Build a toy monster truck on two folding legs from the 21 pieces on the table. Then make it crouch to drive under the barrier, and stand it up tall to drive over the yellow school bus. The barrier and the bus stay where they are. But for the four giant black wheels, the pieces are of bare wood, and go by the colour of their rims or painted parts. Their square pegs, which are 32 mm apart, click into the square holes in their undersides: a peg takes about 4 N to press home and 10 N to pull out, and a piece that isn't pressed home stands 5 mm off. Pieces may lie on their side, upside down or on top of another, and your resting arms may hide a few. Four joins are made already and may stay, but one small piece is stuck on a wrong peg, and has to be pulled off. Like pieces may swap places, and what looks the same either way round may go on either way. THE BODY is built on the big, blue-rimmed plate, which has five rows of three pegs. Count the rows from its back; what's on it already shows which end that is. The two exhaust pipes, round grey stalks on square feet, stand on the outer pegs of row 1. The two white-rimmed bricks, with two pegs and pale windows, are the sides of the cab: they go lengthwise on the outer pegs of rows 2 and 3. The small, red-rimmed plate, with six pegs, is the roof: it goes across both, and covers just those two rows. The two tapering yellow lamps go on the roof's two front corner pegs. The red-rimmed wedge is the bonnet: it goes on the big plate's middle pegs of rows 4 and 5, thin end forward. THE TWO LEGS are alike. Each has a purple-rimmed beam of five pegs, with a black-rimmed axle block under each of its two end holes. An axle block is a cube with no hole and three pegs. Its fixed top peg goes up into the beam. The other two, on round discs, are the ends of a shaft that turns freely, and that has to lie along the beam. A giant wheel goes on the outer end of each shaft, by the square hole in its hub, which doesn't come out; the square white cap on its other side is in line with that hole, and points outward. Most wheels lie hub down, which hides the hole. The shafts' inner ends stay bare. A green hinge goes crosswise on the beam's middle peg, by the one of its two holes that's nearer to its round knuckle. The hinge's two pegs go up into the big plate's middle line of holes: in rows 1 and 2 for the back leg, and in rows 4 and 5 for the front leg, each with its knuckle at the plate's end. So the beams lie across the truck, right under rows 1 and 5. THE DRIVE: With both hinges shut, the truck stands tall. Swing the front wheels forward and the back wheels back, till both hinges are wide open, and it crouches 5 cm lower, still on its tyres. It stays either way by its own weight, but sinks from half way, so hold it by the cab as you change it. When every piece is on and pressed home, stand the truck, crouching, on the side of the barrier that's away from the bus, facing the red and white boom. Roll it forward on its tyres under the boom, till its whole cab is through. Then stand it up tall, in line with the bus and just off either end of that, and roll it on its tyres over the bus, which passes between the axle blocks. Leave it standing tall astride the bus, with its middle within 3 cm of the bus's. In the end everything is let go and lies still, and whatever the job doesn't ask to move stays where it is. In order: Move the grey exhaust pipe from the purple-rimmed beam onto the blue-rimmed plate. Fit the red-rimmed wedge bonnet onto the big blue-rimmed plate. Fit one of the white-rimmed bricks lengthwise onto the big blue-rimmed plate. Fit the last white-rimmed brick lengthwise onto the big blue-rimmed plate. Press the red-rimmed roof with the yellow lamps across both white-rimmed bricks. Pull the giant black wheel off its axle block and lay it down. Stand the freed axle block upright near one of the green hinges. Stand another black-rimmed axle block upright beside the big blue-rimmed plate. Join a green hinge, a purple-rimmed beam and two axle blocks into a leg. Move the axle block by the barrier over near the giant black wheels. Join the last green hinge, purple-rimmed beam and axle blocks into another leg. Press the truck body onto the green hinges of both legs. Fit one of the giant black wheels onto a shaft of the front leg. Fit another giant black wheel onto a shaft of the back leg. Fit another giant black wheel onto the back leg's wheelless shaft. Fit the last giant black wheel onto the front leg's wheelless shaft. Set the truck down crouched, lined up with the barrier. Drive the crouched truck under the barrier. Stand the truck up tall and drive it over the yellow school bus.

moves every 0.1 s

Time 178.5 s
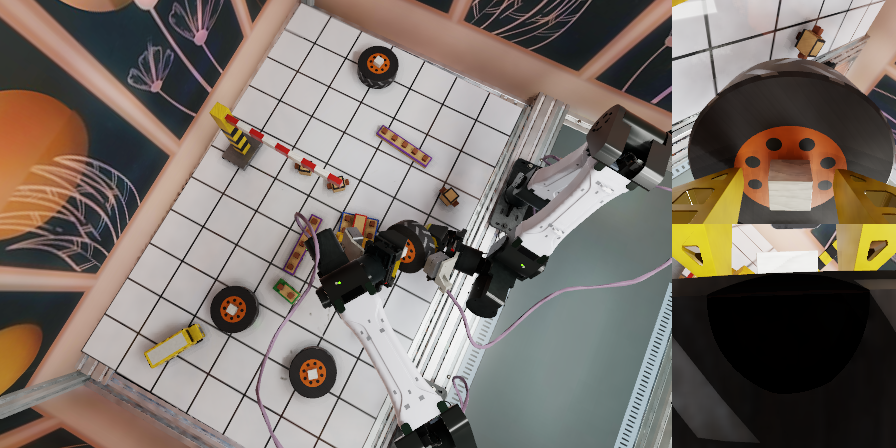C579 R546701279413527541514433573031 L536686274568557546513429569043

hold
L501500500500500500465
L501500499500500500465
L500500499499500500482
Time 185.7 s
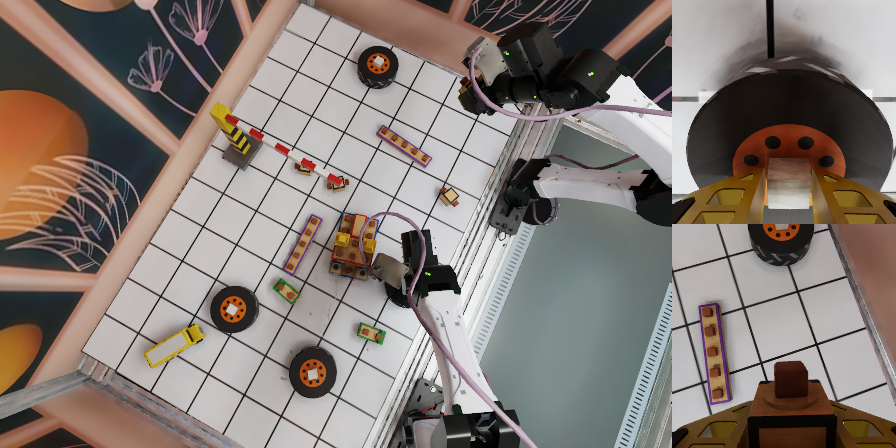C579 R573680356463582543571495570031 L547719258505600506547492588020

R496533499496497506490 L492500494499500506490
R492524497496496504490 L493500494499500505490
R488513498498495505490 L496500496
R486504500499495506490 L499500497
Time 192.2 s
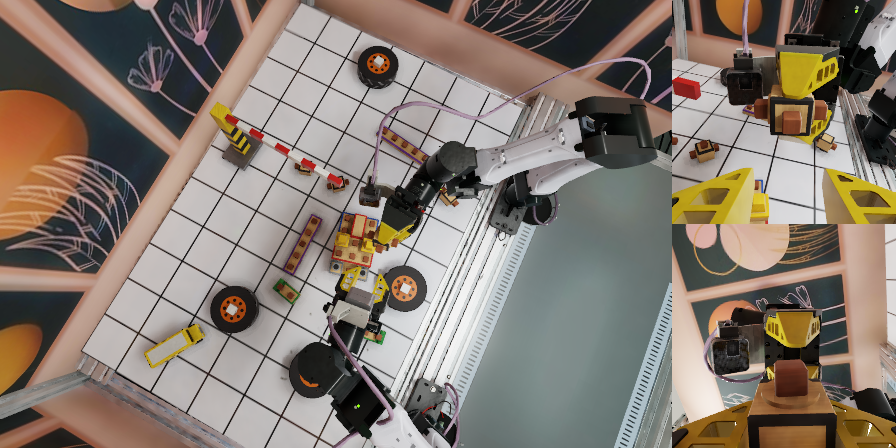C579 R524669275439490421509598481031 L521669257540511591591486462031

L499497502502500503500
L500498501
hold
hold
L501497508501499500500
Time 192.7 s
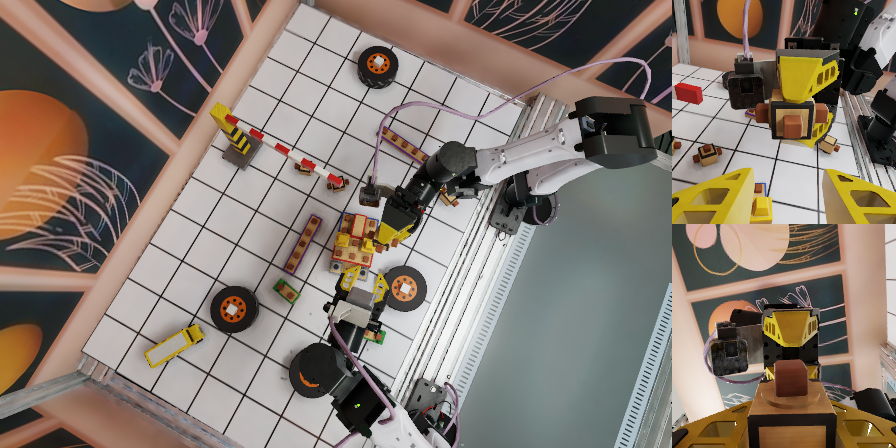C579 R524669275439490421509598481031 L520669257540511591592487462031

L502496516501497500500
L505497520501497500500
L505497520501497499500
L503498518501497499500
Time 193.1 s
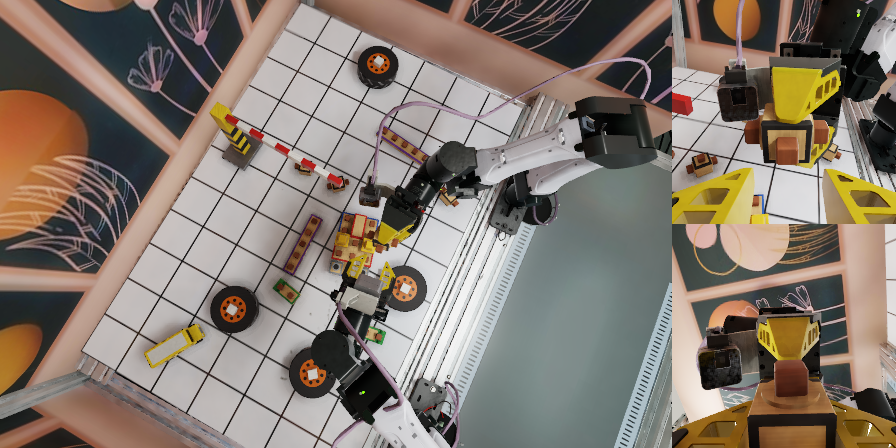C579 R524669275439491421509598481031 L524669263540511591592488462031

L502499516
L502499513500498499500
L502499510
L500497506
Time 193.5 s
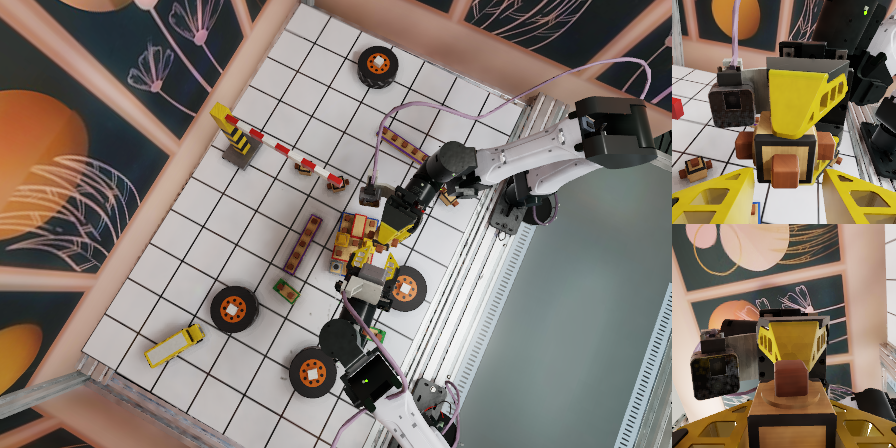C579 R524669275439491421509598481031 L526670266539511591592487462031

L498496504
L497496502
L498496502
L498496501
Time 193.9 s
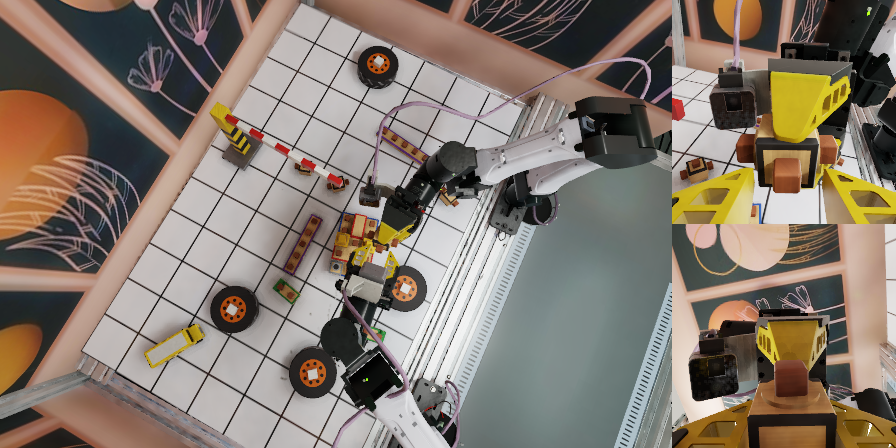C579 R524669275439491421509598481031 L525670267539511592592487463031

L498496501
L499496501
L499497501
L499497501
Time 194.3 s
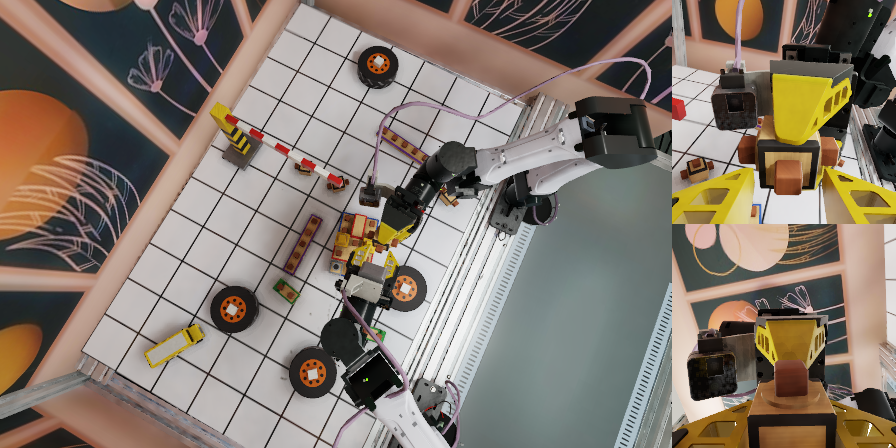C579 R524669275439491421509598481031 L525670267538511592592486463031

L499497501
L499497501
L499497501
L500497501
L500497500
hold
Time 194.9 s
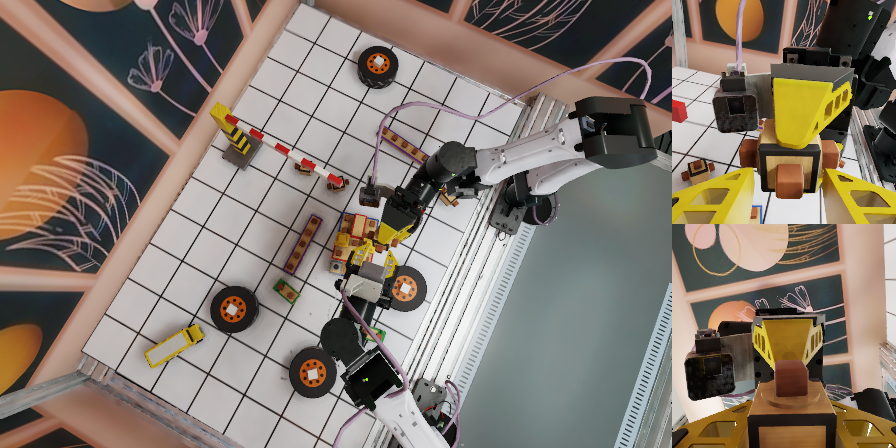C579 R524669275439491421510598481031 L525670267538510592592487463031

hold
L500499500500501500468
L500500500500501500468
L500500500500501500487
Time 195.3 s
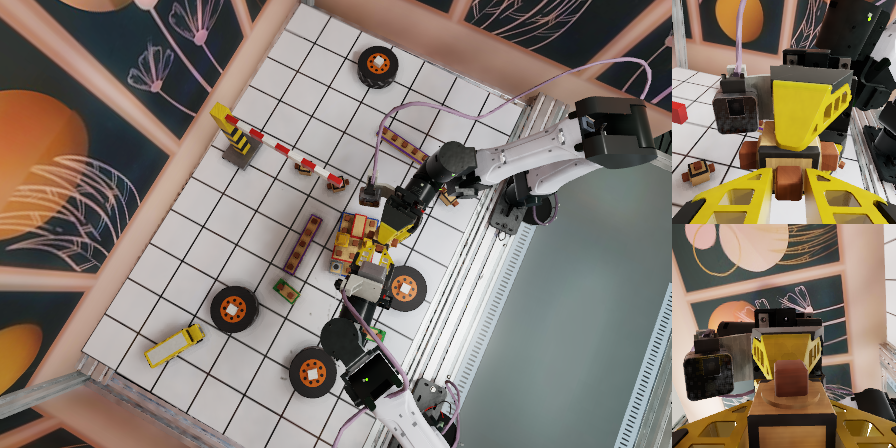C579 R524669275439491421509598481031 L525669267538510592592487463013

L500500500500501500488
L500500500500501500488
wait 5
R500500500500500500518
R501500500500500500518
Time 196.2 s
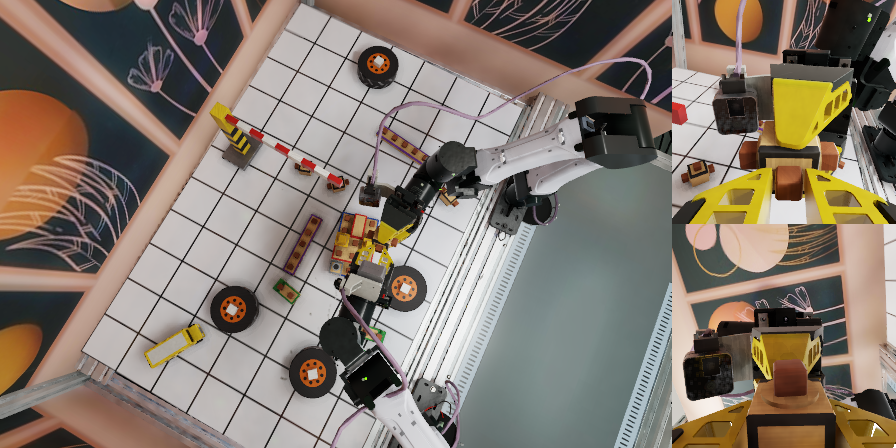C579 R524669275439491421509598481041 L525669268539510592592487463013

R501500500500500500513
L501502499
R509501507500497500500 L501503499
R519503513501495500500 L501503499
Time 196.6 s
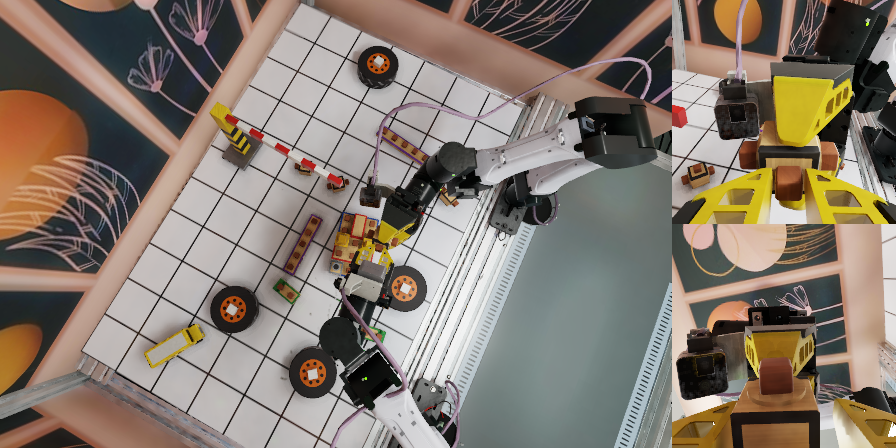C579 R525671275440492421511598482048 L525669268539510591592487462013

R521508528502498498500 L493510500490493490490
R519510540504501497500 L485516501481486482490
R503513548508509494500 L478523502474479475490
R488516550512515492500 L473528501470475472490
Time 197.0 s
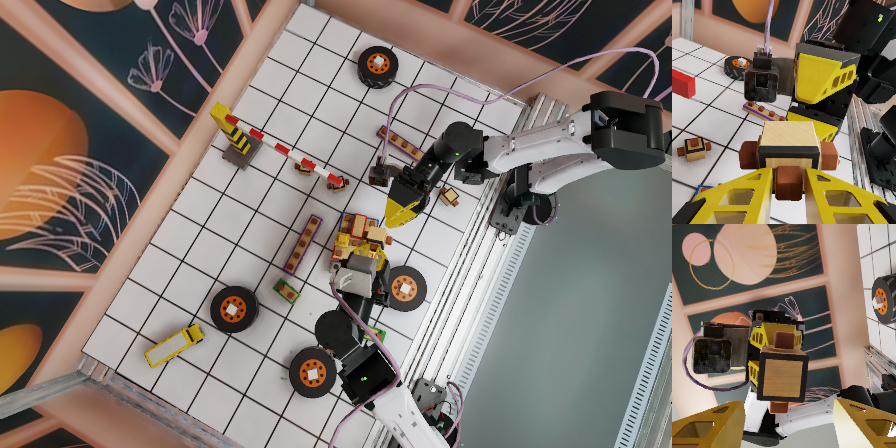C579 R528675288434498425515598485048 L522671269532518593592469474013

R483517550517518491500 L471537497467472470490
R479515552521519490500 L471545493465470469490
R484510552524518489500 L474550487464468469490
R491509551526516488500 L476551481464467470490
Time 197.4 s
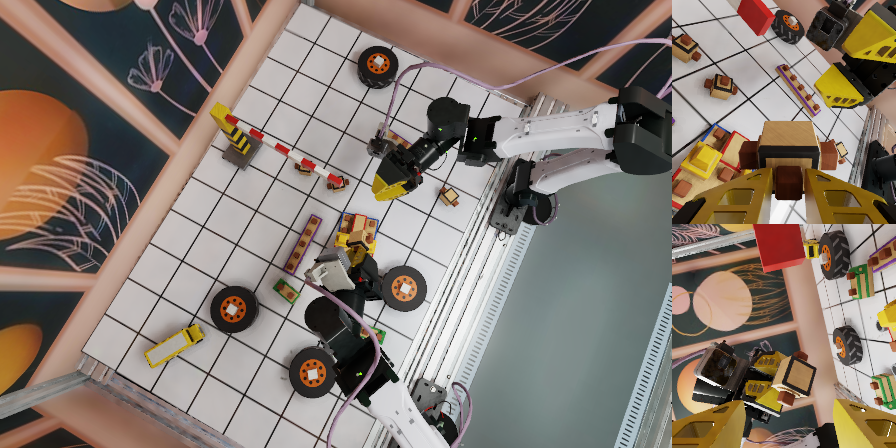C579 R523679302423518439523597499048 L515679269517540590581442510013

R504511547528513485500 L478549474463466473490
R514513543528510483500 L480548470463466475490
R527513537528506480500 L483546464463465477490
R537512533528503478500 L485545458462464479490
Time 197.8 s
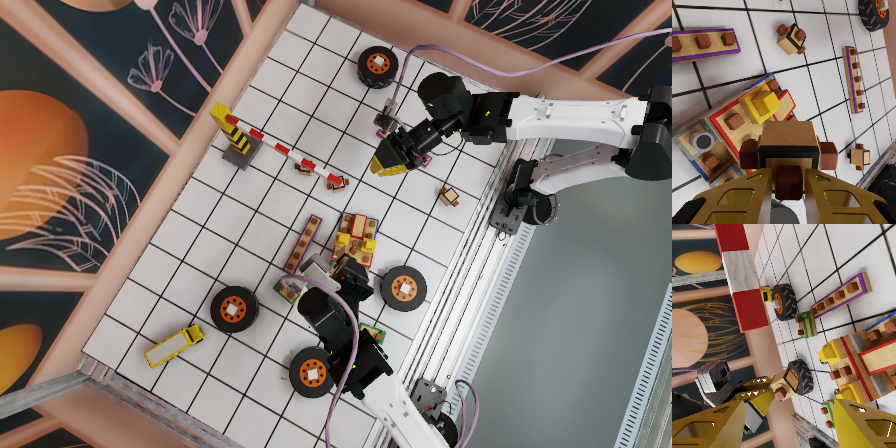C579 R525681314423544454539590520048 L509690265505565576557436552013

R549513527526498474500 L487543451461464481490
R559514523525495471500 L487539446460464483490
R570518516522491466500 L488534440459465486490
R579520510518488462500 L487530435458465489490
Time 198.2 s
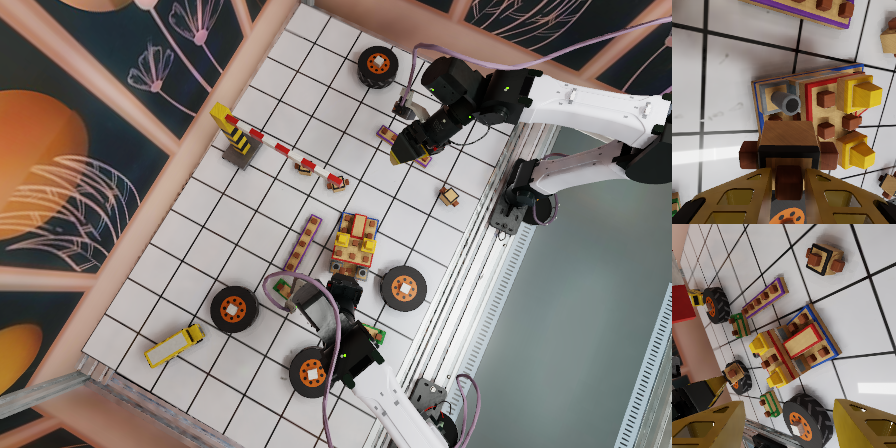C579 R538684320440572465559570541048 L505699256498587549527453584013

R581523504513485458500 L480526433459466491490
R579525501508485456500 L474522433459468493490
R570532498503485454500 L462524445466474495490
R564535497500487453500 L453526456473480497490
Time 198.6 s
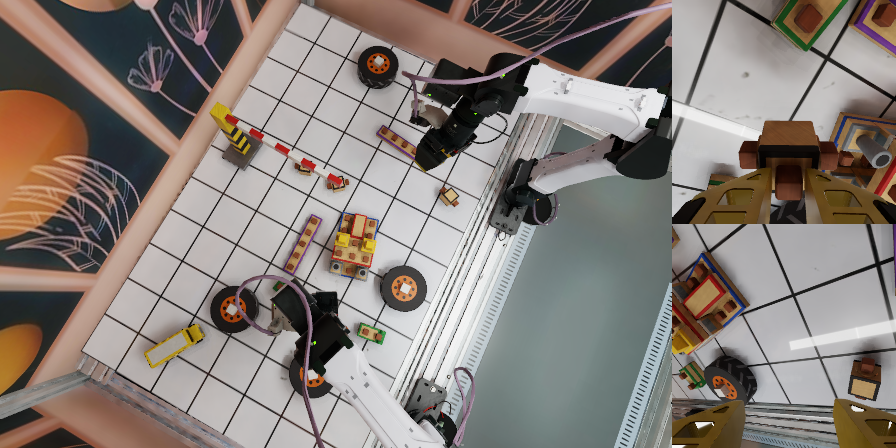C579 R555693321476591466574539555048 L492706245494598520499480598013

R553535495498490456500 L462533468481487499490
R543533494498493460500 L474538477487491499490
R532532493498495467500 L494535481490495498490
R527533494499497471500 L504533483492497497490
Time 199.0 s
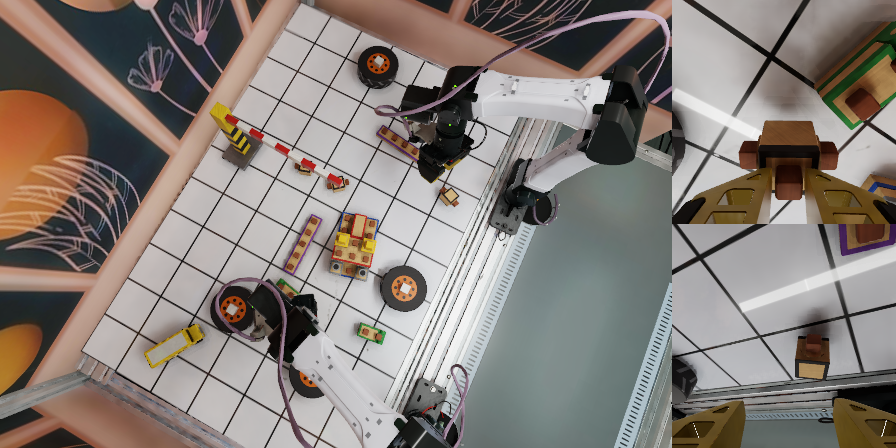C579 R562705319511593464578514561048 L484715242495599511491488599013

R527527490498498476500 L507526481492497497490
R526520488497500481500 L506519482492497497490
R520510491498501487500 L504513484493497498490
R514503495499502491500 L503511484493497498490
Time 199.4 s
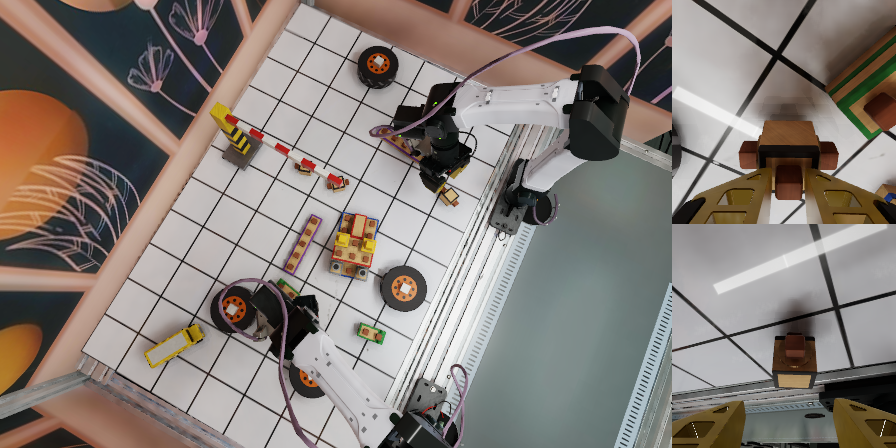C579 R566712317524590463577506564048 L484718241496599510491489599013

R511500498499503492500 L504511484493497498490
R511499498499503492500 L504511484493497498490
R511499498499503492500 L504510485494498498490
R511499498499503492500 L504507489495499499490
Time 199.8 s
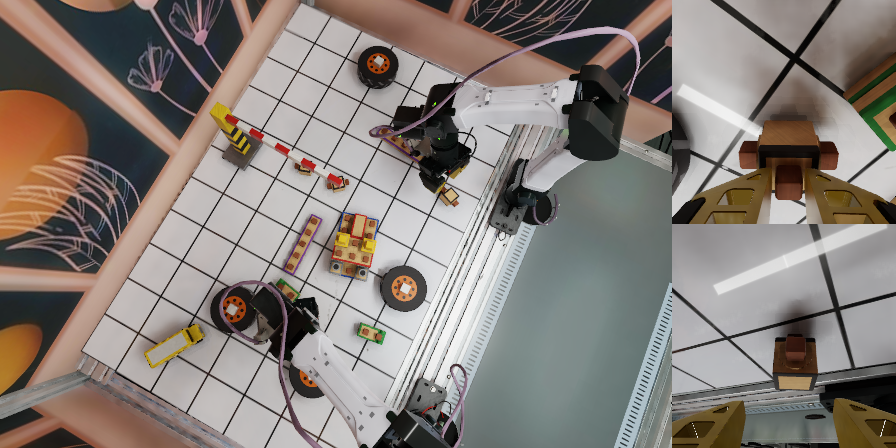C579 R566712317524590463577505563048 L485721239497600507489493599013

R511499498499502493500 L502503494497499500490
R510498498499501494500 L502501497
R509497498499501495500 L502500499
R507497499499501496500 L502500499
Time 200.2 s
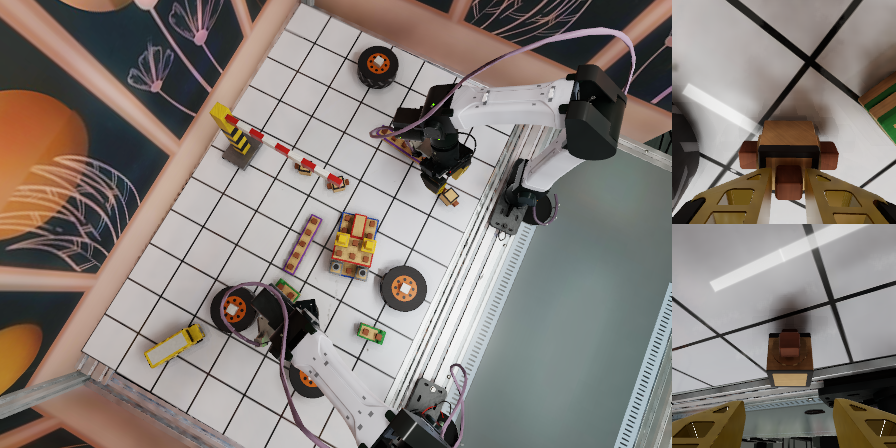C579 R568712316527588462578502562048 L485722238496600505488495599013

R505498500 L502499500
R503499500 L502499500
L502499500
hold
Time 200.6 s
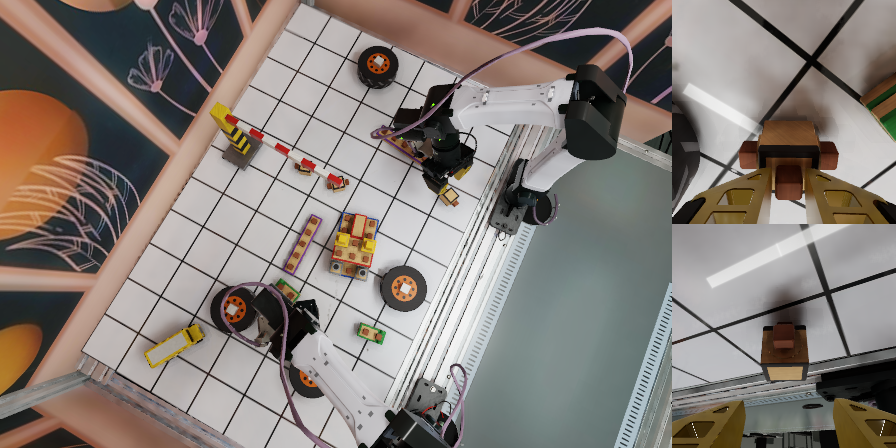C579 R569712316529588461578501562048 L485722238496600504488495599013

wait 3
R500508497501500501500
R500515493501500502500
R500519491501499503500
R496520491502499505500
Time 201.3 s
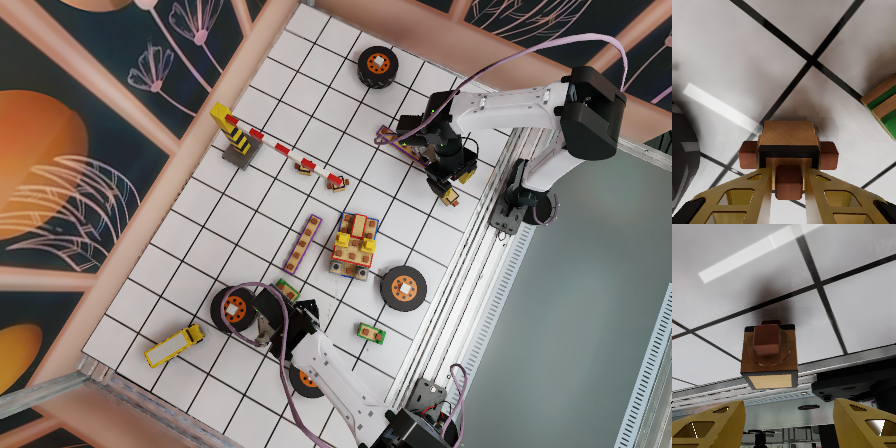C579 R572715314533586461578498562048 L485722238496600504488495599013

R493518492502499507500
R492517493502499507500
R492514495501500506500
R493512496501499506500
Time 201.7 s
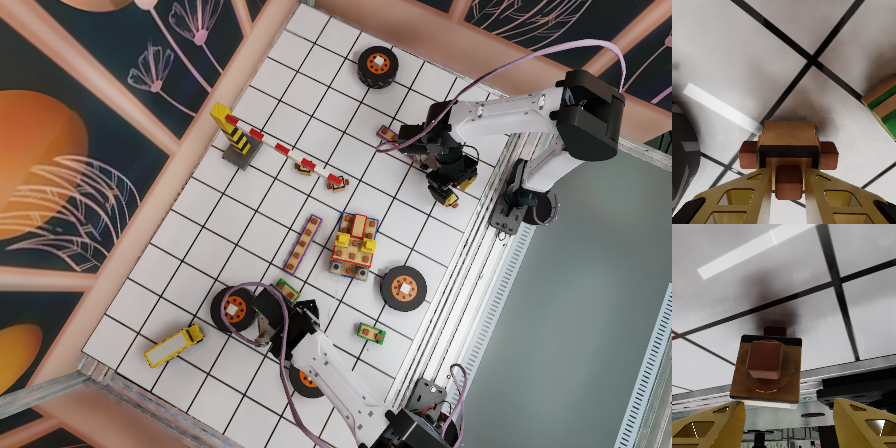C579 R574718311533585459579499562048 L485722237497600504488495599013

R493511500503499505500
R493511502504499505500
R492510505505498506500
R492510506505499506500
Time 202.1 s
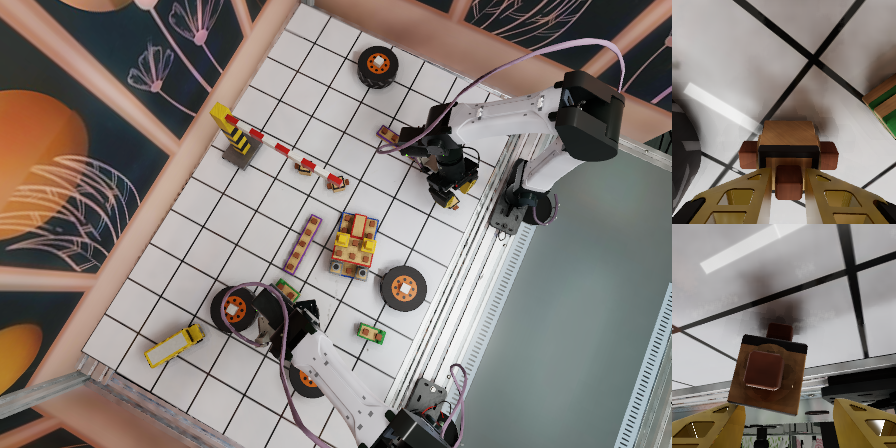C579 R574719309533584457579500561048 L485722237497600504487495599013

R491510507506498506500
R491510508506498506500
R490510508506498506500
R490510508506498506500
R490510508507498506471
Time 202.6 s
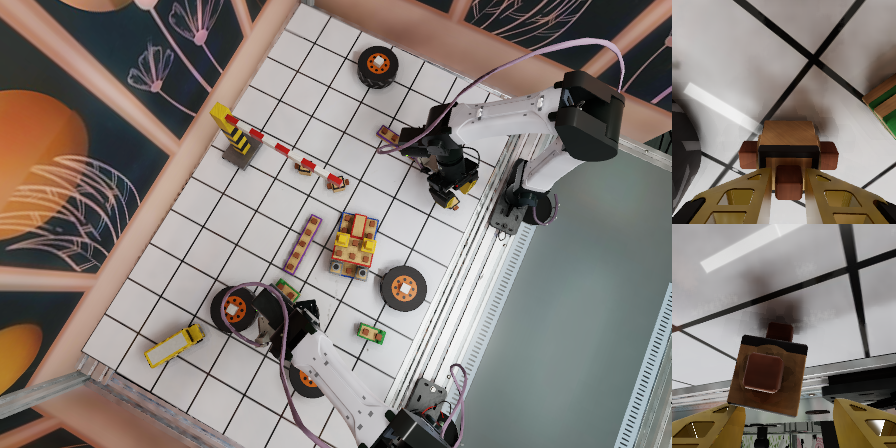C579 R574719309533583456579501561041 L485722237497600504487495599013

R490510508506498506471
R491510510508497506484
R491511512509497506500
R491511512508497506500
R490511512508497506500
R491511512508497506500
R490511512508497506500
R490511512508497506500
R490511512508497506500
R490511512508497506500
R490511512508497506500
R490511512508497506500
R491511512508497506500
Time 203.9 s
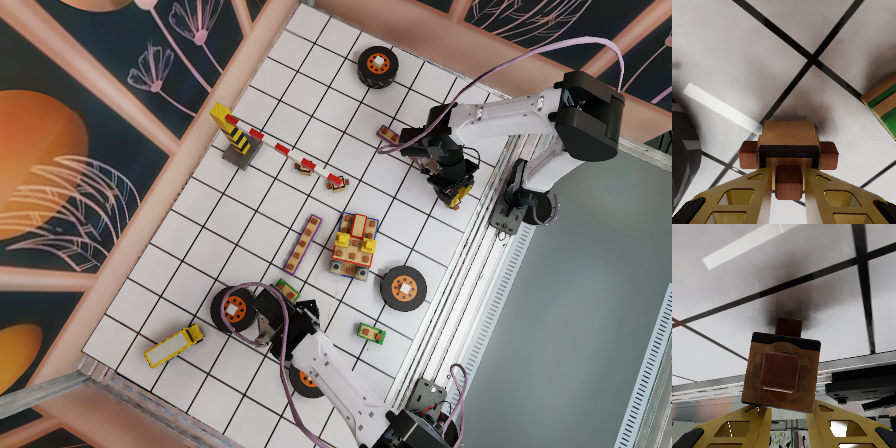C579 R574718308533583455579501561020 L485722237497600504488495599013

R495506506504499503532
R499500501500500500532
R497495502500500501518
R494490503
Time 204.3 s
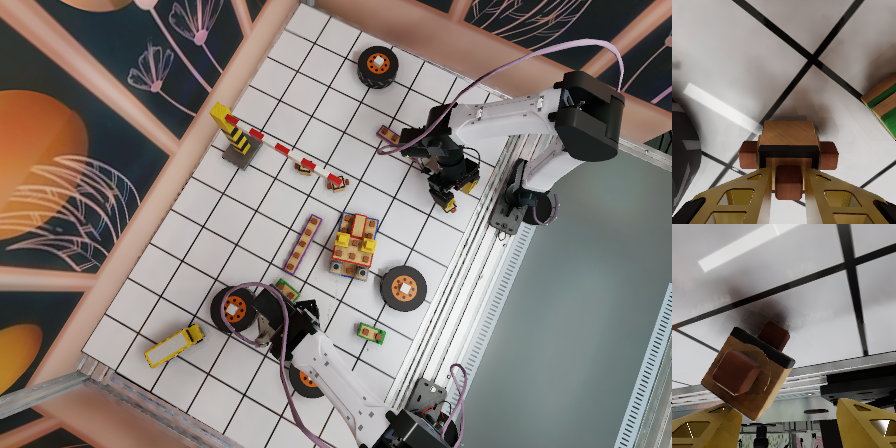C579 R575719309534583456579500561051 L485722237497600504488495599013

R491483508
R486477512
R484474513
R487474512
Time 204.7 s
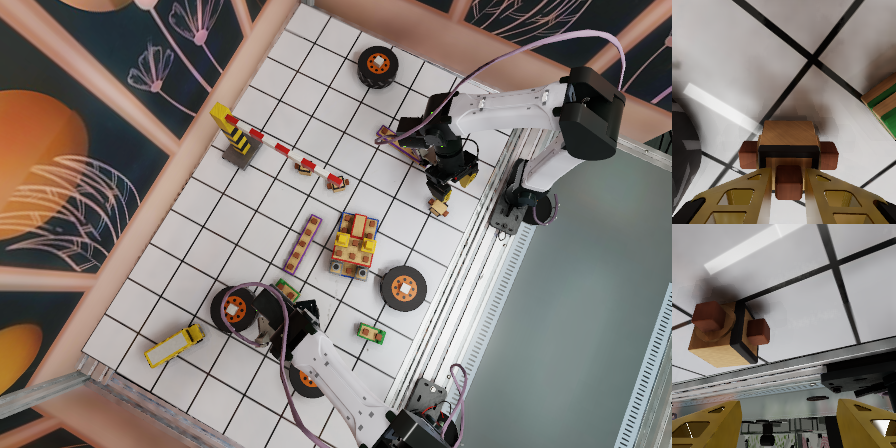C579 R572713312533584456581500559051 L485722237497600504488495599013

R493481508499497501500
R496488504498497501500
R498493502498497501500
R497495501499497502500
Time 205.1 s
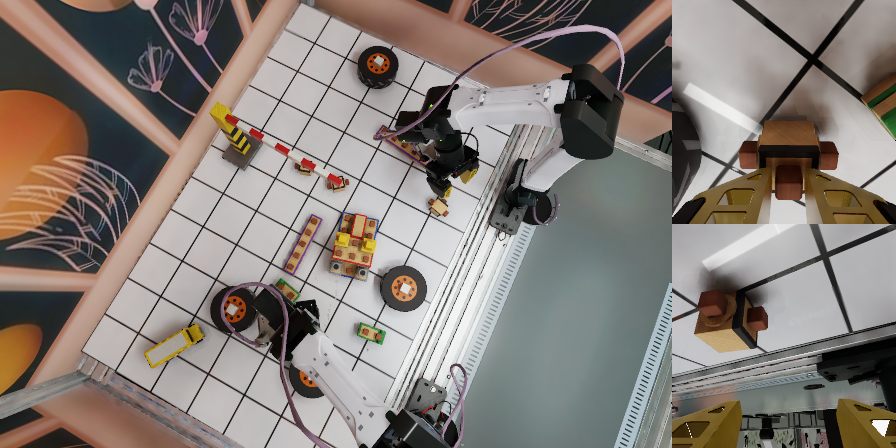C579 R572710313534583455580499559051 L485722237497600504488495599013

R495495502499498503500
R494496502500498503500
R494496502500498503500
R496498501
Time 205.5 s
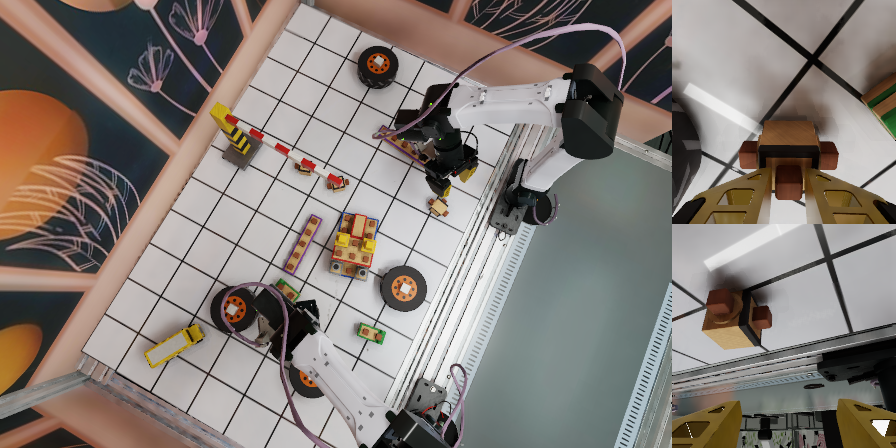C579 R571709313533583456580501561051 L485722237497600504488495599013

hold
hold
hold
R499500501493491510482 L500500500500500500516
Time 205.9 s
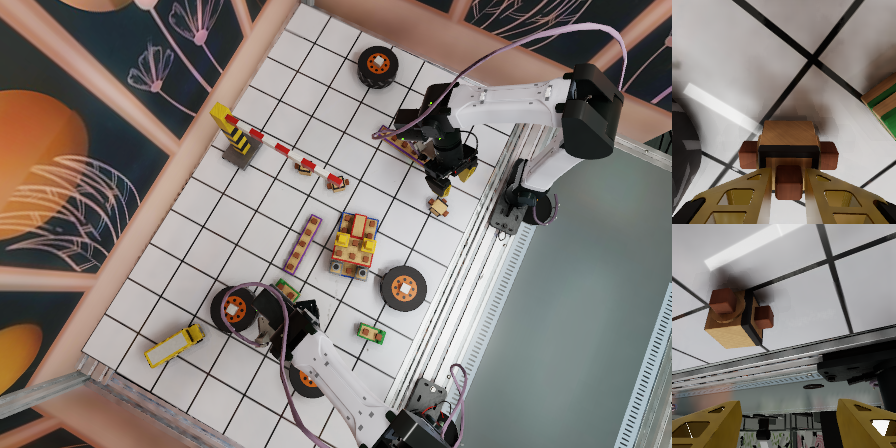C579 R570709314533583455579502562048 L485722237497600504488495599013

R499501502486482519482 L500500500500500500516
R501502504481475529490 L500500500500500500513
R504502504478471535500
R506503503479470540500 L504485496498502498500
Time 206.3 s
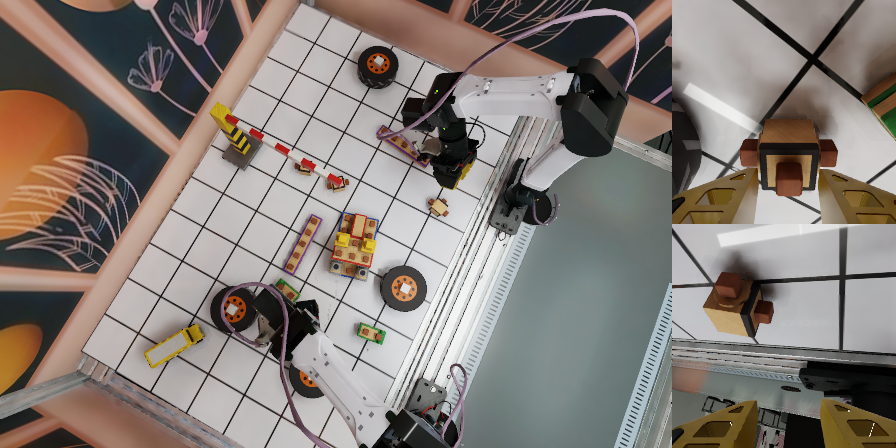C579 R573710317527581448561527574034 L485722237497600504487496599027

R503502503481469546500 L509471492496504496500
R501503503484469549500 L500454485500508502500
R500503503487469551500 L488440481506511508500
R499504503490470552500 L478438467510515517500
